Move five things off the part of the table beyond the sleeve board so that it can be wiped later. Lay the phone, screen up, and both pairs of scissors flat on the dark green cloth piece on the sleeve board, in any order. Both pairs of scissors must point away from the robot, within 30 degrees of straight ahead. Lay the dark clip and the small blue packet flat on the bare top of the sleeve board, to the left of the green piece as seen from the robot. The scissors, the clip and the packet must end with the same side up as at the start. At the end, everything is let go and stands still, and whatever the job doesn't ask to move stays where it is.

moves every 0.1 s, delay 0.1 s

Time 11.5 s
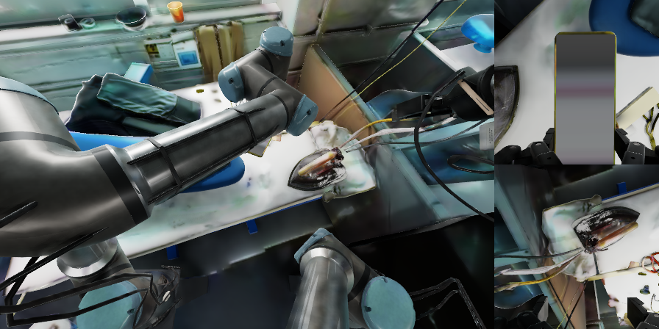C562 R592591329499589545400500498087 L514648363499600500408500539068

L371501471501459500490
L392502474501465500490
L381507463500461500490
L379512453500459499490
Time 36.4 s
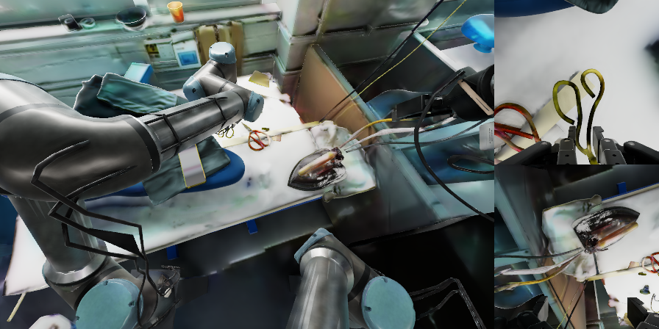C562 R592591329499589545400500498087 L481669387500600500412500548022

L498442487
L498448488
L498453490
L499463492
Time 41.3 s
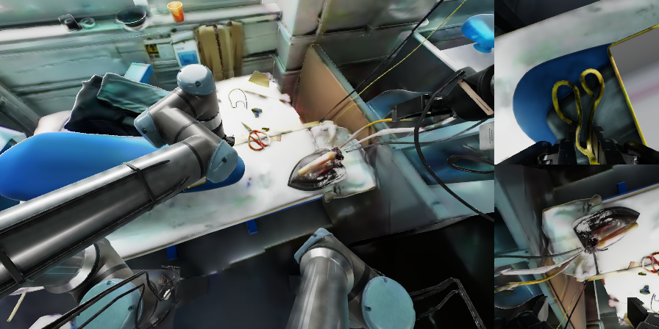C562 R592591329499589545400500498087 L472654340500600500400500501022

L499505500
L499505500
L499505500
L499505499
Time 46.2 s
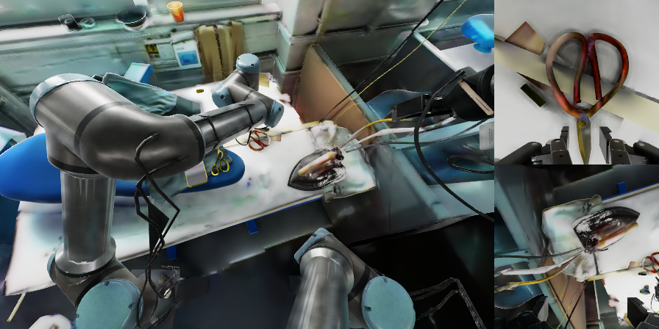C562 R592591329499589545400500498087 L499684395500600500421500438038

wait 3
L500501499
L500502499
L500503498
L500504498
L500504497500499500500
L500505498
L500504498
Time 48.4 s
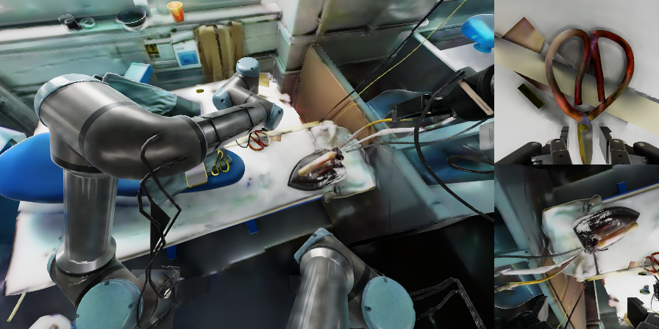C562 R592591329499589545400500498087 L499687395500600500422500437038

L500502499
hold
hold
hold
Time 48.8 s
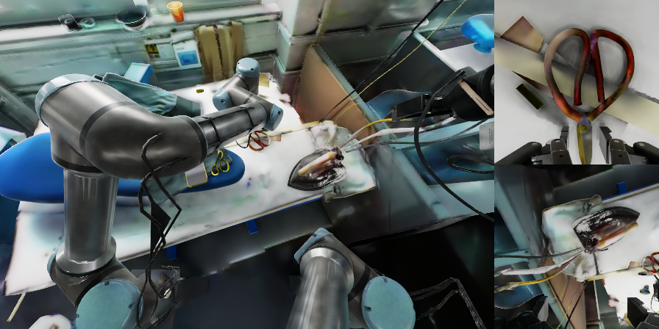C562 R592591329499589545400500498087 L499688395500600500422500437038

hold
hold
L500499500500500500462
L500499500500500500462
L500499500500500500462
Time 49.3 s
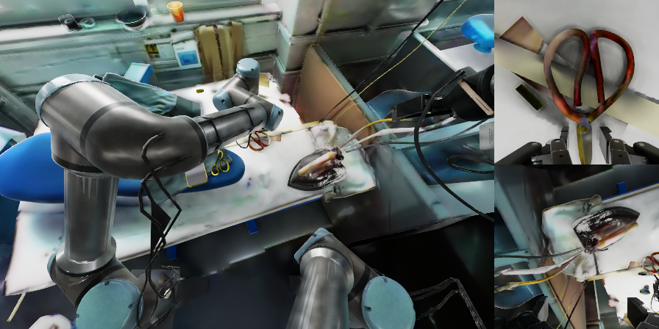C562 R592591329499589545400500498087 L499688395500600500422500437038

hold
L500499500500500500476
L500499500500500500482
L500499500500500500482
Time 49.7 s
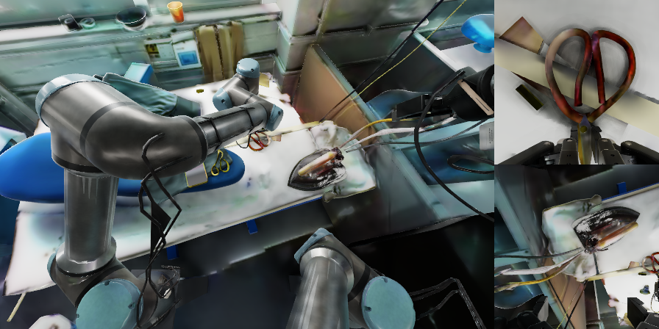C562 R592591329499589545400500498087 L499688395500600500422500437018

L500499500500500500482
L500495500
L500491500
L500479500
L501467501
L495454496
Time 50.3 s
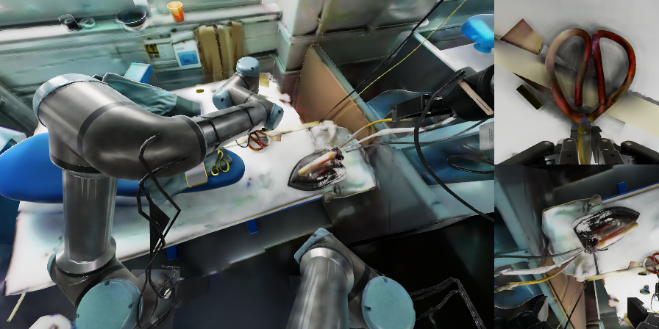C562 R592591329499589545400500498087 L499686395500600500422499437018

L489445491
L477439482
L467436475
L459435469
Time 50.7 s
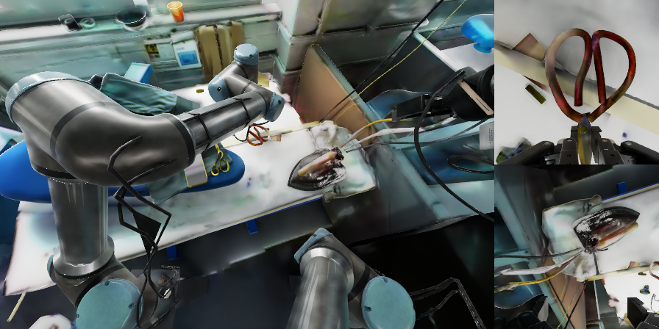C562 R592591329499589545400500498087 L497673393500600500422500437018

L454435466
L452435464
L451435463
L456441466
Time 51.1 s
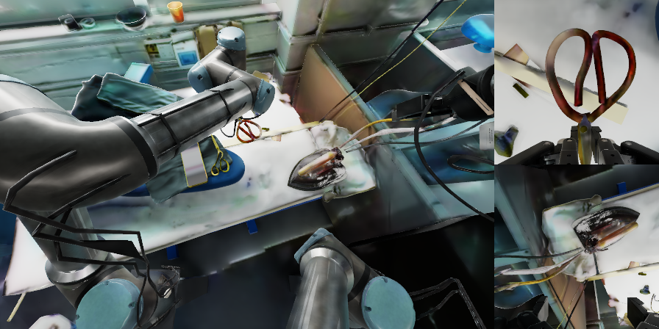C562 R592591329499589545400500498087 L487657385500600500422500437018

L460448469
L469459476
L475469481
L484480488
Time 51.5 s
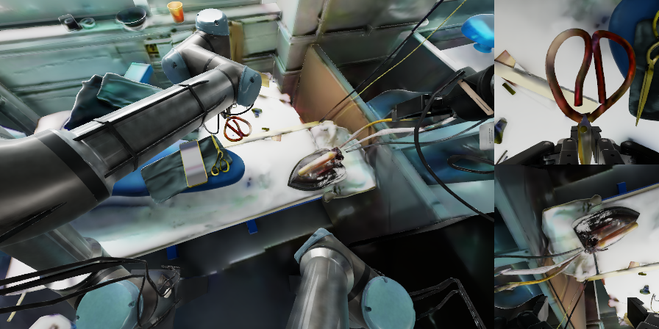C562 R592591329499589545400500498087 L478644377500600500422500437018

L490488492
L494494496
L497497498
L498499499
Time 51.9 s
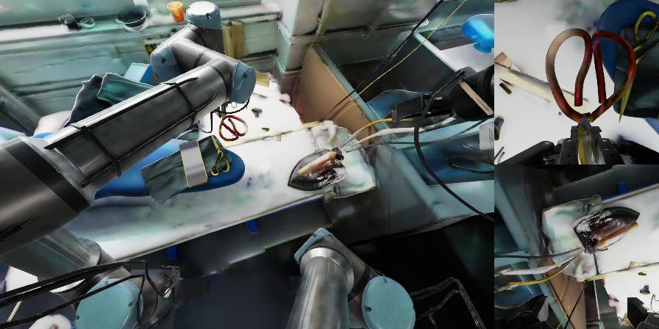C562 R592591329499589545400500498087 L475640375500600500422500437018

hold
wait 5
L492501497
L471502485500504500490
L442505467500508500490
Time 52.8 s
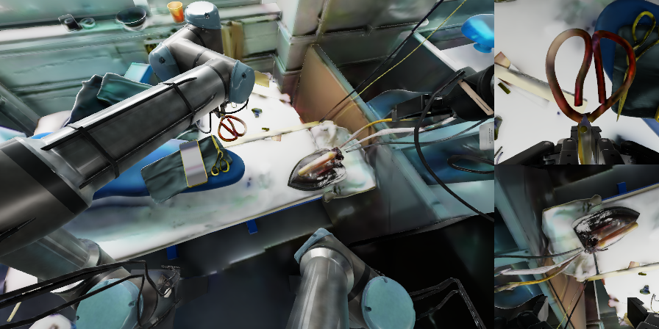C562 R592591329499589545400500498087 L474640374500600500422500437018

L412509446500513500490
L389516425500516500490
L408515436500514500490
L404521424500515500490
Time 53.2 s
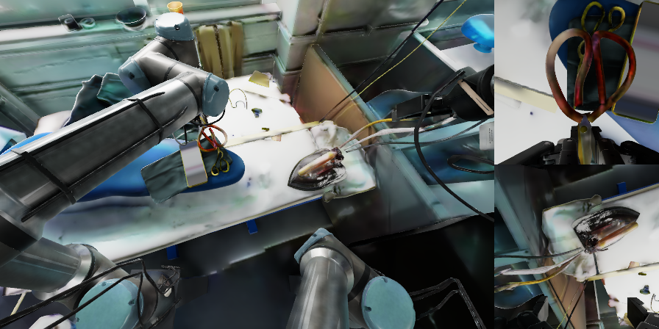C562 R592591329499589545400500498087 L456642363500600500417500445018

L408527419500515500490
L414530417501515500490
L430527429501512500490
L453520449501509500490
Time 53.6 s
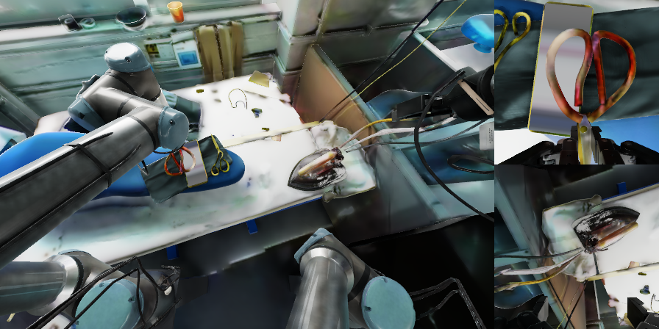C562 R592591329499589545400500498087 L434648344500600500411500455018

L472513469500505500490
L486507484
L493503493
L497501497
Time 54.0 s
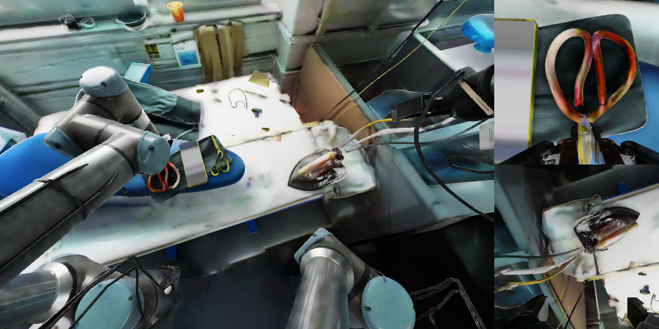C562 R592591329499589545400500498087 L425651335500600500408500460018

hold
hold
hold
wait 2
L501501500
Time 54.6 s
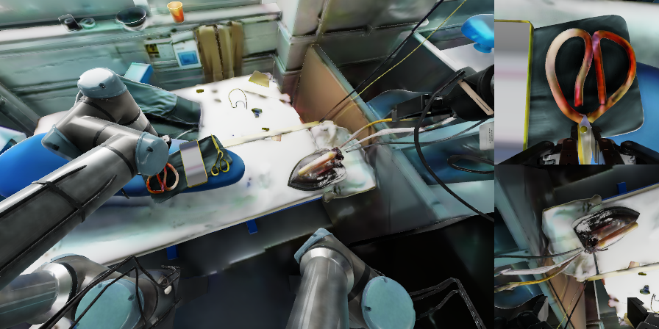C562 R592591329499589545400500498087 L424652334500600500408500461018

L501502500
L500503500
L500504500
L500505500
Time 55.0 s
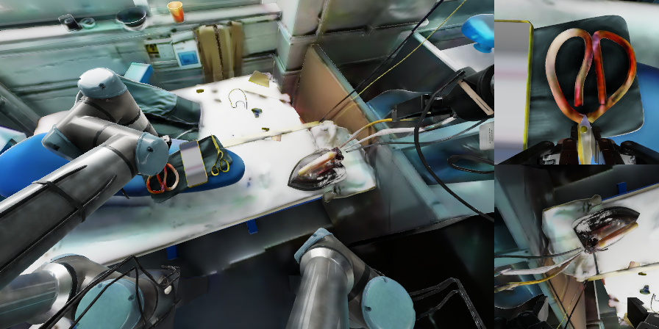C562 R592591329499589545400500498087 L424652334500600500408500461018

L500505501
L500505501
L500505501
L500504500
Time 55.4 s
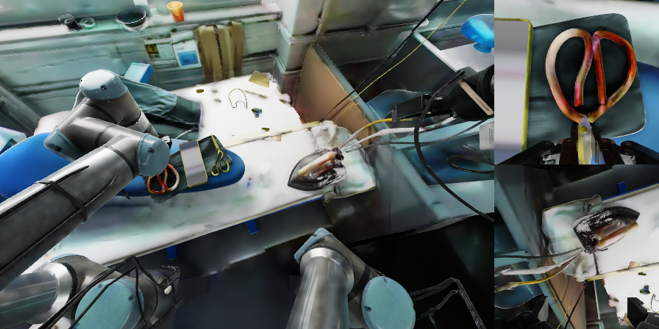C562 R592591329499589545400500498087 L424653334500600500408500461018

L500504500
L500504500
L500505500
L500500500
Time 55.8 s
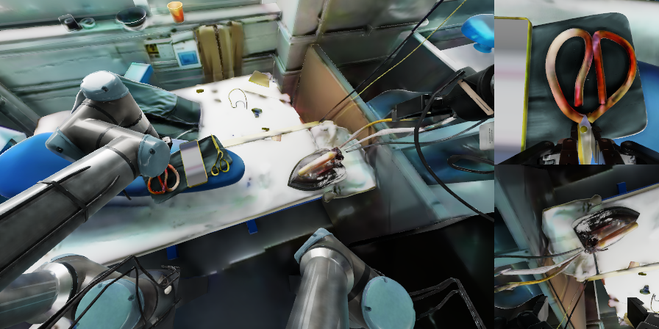C562 R592591329499589545400500498087 L424654334500600500408500461018

L500500500
hold
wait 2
L500499500500500500538
L500499500500500500538
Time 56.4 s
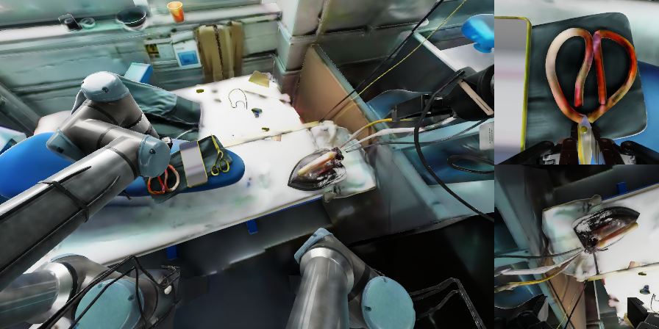C562 R592591329499589545400500498087 L424654334500600500408500461018

L500498500500500500538
L500498500500500500538
L500493501500500500529
L500489501500500500514
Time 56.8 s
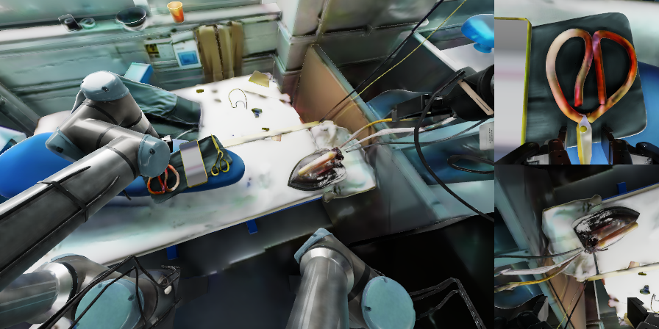C562 R592591329499589545400500498087 L424653334500600500408500461049

L500476501
L500464500
L504461502
L507462504
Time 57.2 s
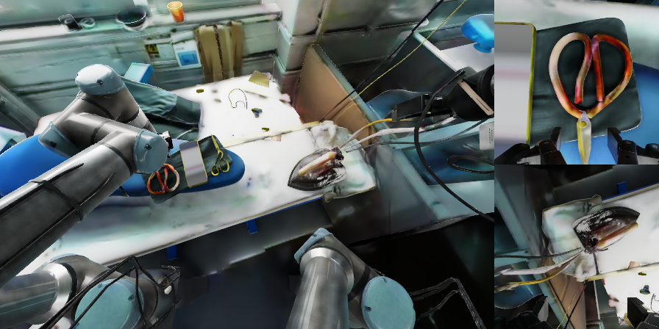C562 R592591329499589545400500498087 L424649334500600500408500461056

L510469506
L512476507
L509484506
L506491504
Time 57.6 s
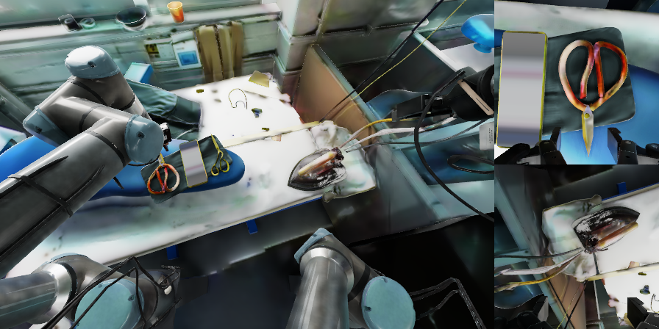C562 R592591329499589545400500498087 L426640335500600500408500461056

L504496502
L502499501
hold
hold
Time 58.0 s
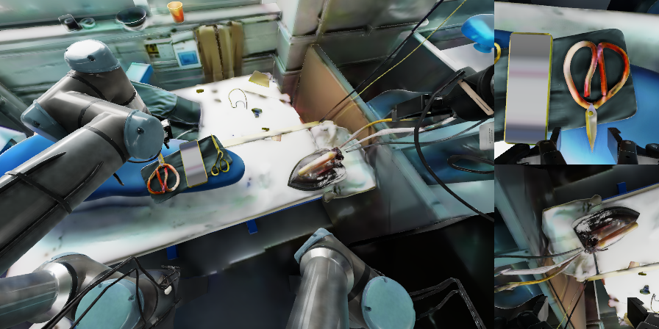C562 R592591329499589545400500498087 L427639336500600500408500461056

hold
L504500505
L514501517500503500500
L530502535500506500500
L551506557500510500500
L574512577501514500500
L597522593501517500500
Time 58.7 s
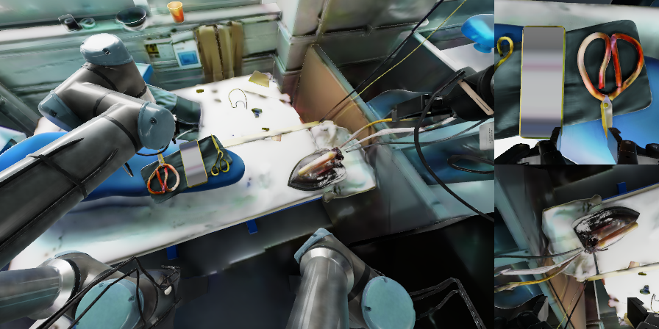C562 R592591329499589545400500498087 L434639343500600499407500464056

L581520576501514500500
L596532580500515500500
L610545582500517500500
L590539565500514500500
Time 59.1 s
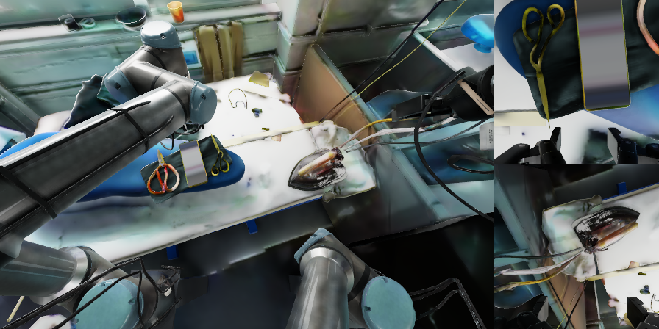C562 R592591329499589545400500498087 L455644364500600500403500477056

L606552567500516500500
L578541547500512500500
L594554549500514500500
L605567547500515500500
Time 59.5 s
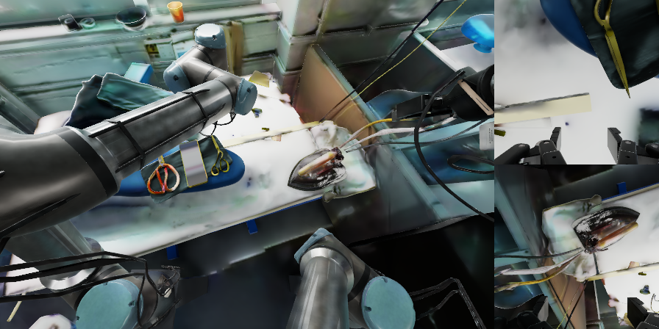C562 R592591329499589545400500498087 L478655380500600500401500489056

L586556537501512500500
L591564533501513500500
L587566527501512500500
L581564522500512500500
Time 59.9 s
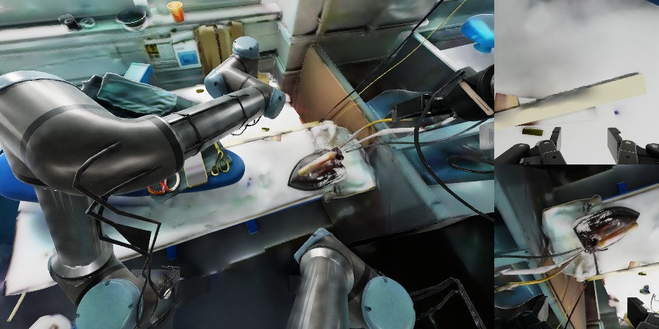C562 R592591329499589545400500498087 L500669390500600500400500500056

L566554516500510500500
L545538510500507500500
L527523506500504499500
L514512503
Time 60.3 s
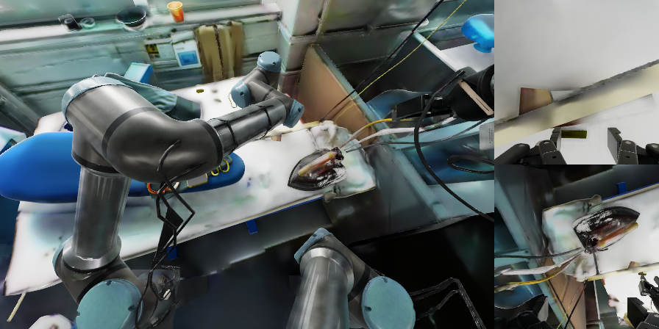C562 R592591329499589545400500498087 L516683395499600500400499508056

L507506502
L503502501
hold
hold
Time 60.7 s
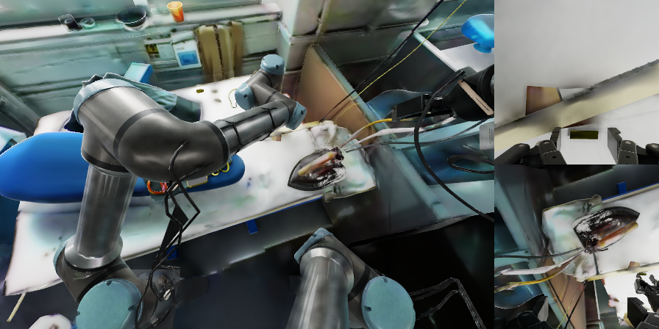C562 R592591329499589545400500498087 L519685395500600500400500509056

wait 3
L499501501
L499501501
L499502502
L499503503500501501500
L499503503
L498503503
L498503503
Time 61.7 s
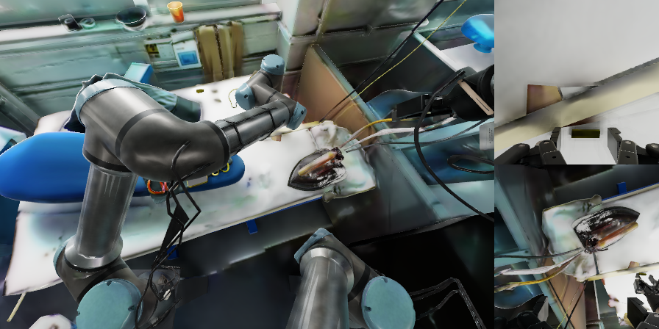C562 R592591329499589545400500498087 L519685396500600500400500510056

L498503503500501500500
L498503503
L498503502
L499504502
